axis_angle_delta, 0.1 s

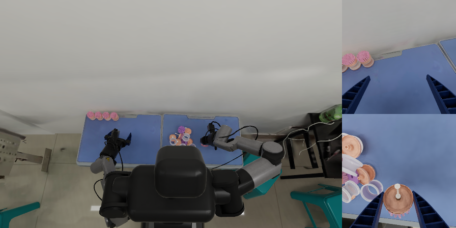R 292 -239 90, 14 15 -98, -3 -99 -16, 50. L 342 323 183, 80 -19 -56, -24 -97 -1, 102. Camera 19 -4 1364, 36 0 -93, -1 -100 -1

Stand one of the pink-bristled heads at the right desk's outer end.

right position: -0.7 -2.7 -0.6; rotation: -0.15 -0.99 0.01 8.6; gripper: 0.8
